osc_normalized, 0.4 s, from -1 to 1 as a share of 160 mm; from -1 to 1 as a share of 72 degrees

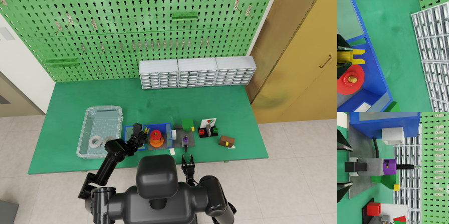R 360 -199 45, 100 -2 -8, -2 -100 0, 45. L 485 89 217, 71 -33 -62, -42 -91 0, 16. Camera -109 -39 1425, 53 -3 -85, -8 -100 -1

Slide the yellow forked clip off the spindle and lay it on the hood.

[0.000, 0.000, 0.000, 0.000, 0.000, 0.000, 0.13, 0.151, 0.206, -0.175, 0.002, 0.004, 0.022, 1.00]
